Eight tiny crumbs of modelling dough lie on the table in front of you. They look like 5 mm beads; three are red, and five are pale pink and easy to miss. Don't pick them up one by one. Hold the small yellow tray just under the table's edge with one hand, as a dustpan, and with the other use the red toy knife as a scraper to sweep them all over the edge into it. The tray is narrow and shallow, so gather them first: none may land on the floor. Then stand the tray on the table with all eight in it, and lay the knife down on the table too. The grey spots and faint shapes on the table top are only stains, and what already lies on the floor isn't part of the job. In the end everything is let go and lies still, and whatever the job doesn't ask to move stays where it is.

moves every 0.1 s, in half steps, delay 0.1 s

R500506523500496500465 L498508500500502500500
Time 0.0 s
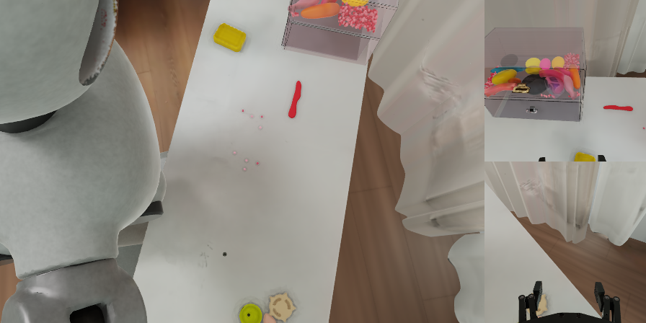C576 R532682203565557550560502420070e416657201 L481680411581558491488502401069e370644363

R499514545498494501465 L498516500500504502500
R498524582498488501476e483480494 L497530497499506504500
R496532608498484501494e484478490 L495534495501508504500
R488542629495480505500 L493544494500510506500
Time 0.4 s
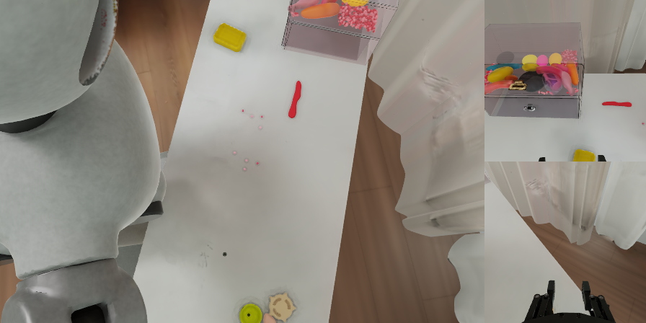C576 R532686214563558552564501423036e415656201 L480683411580559489484502401069e371644364

R492542638495478505500 L493550494500512506500
R495538645497478503500 L493556494500514506500
R497536644498478501500 L493560494500514506500e504488532
R497536644498478501500 L491560494500514508500e506486534
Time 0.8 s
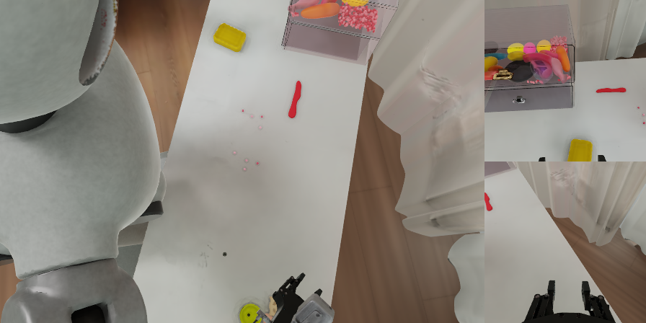C576 R531695241553562558574500433036e417657200 L479694410576562483476503403069e372643368

R497536644496478501500 L489562493500514508500
R499534646496478501500 L491560496500514508500
R499536644497478503500 L491560494500514508500
R500536642498480501500 L495556495500512506500
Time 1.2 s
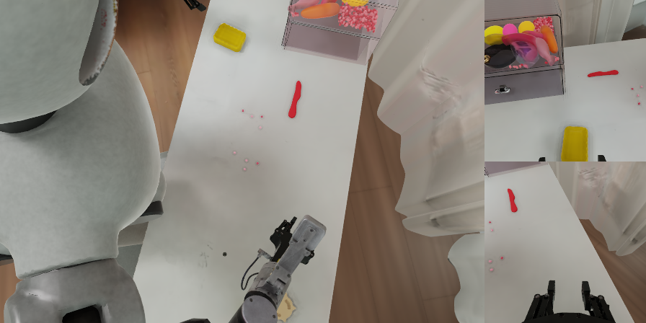C576 R529704270542566562583499444036e427664202 L477706409571567476466502406069e374642374

R500534642496480501500 L495556495499512506500
R499534644497478503500 L497552495499510504500e517498529
R503534645498478501500 L500550494501510504500e517498529
R504536641496480501500 L500548492501508504500
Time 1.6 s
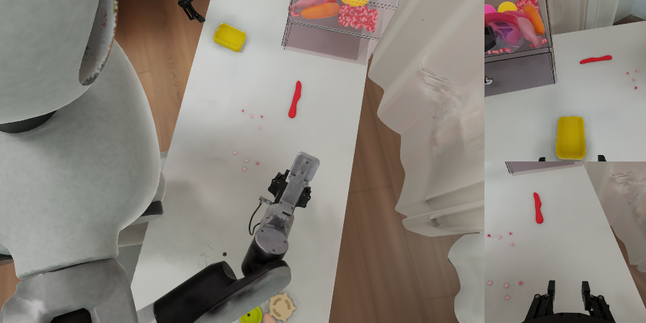C576 R529713298531569565590500457036e443673211 L477717408566569470458501409069e378643379

R502534643496480501500 L503544495501506504500
R503536635498482501500 L508540494
R505540627498484501500 L512536495
R512548608498490500500 L512532493
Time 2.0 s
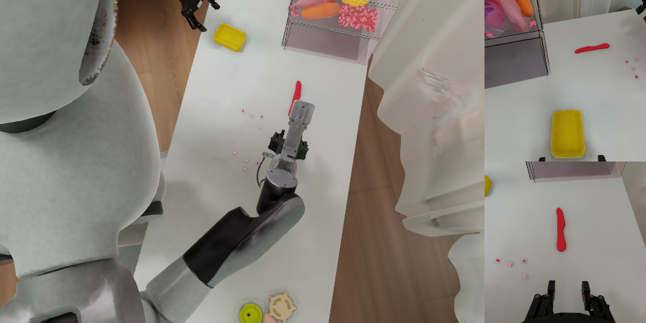C576 R528720322522571566595500468036e456678224 L477724407563571468455500411069e381644381

R516550593 L512528493
R513544563e543494542 L510522494
R509534546e542494521 L507518496
R510520517 L503510497
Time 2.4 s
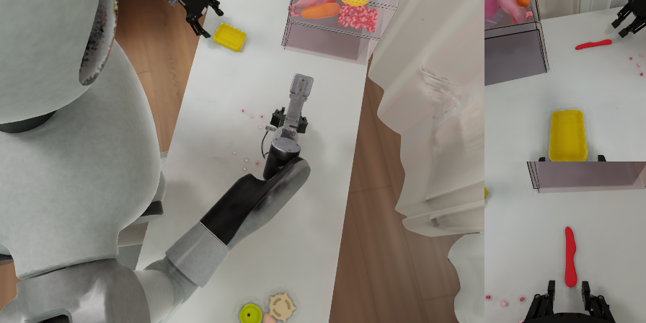C576 R530730341519571567596501472036e464678238 L479730405563571468455500411069e384647382

R505506505 L500504498
R501498502
hold
hold
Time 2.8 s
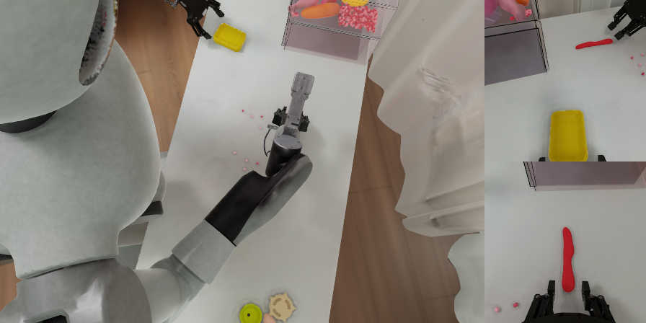C576 R531733343520572567596500472036e467677239 L480731405563571468455500411069e384648382

R501504504 L504506499
R504508507 L508510500
R505514512 L515516498
R507518514500502500500e522496503 L519520497
R505520514e525496500 L518520494
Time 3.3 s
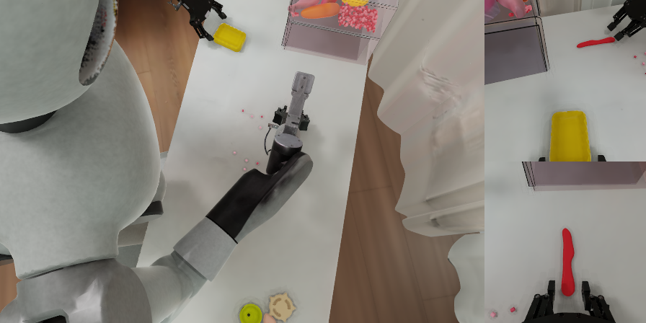C576 R532735345520572567596500472036e468677240 L482734405563571468455500411069e386649382

R508522508 L516520492
R506518508 L514516493
R502512509 L512512495
R500508506 L507508496
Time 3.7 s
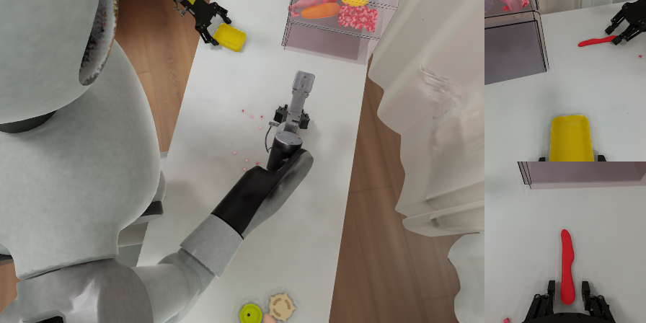C576 R533739347520572567596500471036e472676241 L485737404563571468455500411069e389652382

R501506504e522496493 L505508495
R502506500e521496489 L502504499
R506506493
R501506494
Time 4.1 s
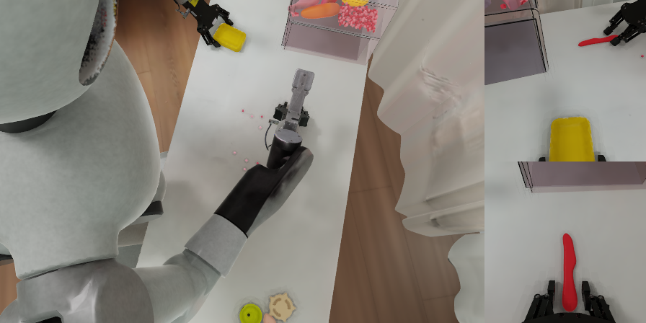C576 R533739348520571567596500471036e474676241 L486738403563571468455500411069e390653382

R501506494
R501506494
R501504496
R501504496
R501504496
R501504496500500502494 L500500500500502500494
R499504496500500502494 L500500500500502500494
R499502496500500500488 L500500500500500500488
R499502498500500500488 L500500500500500500488
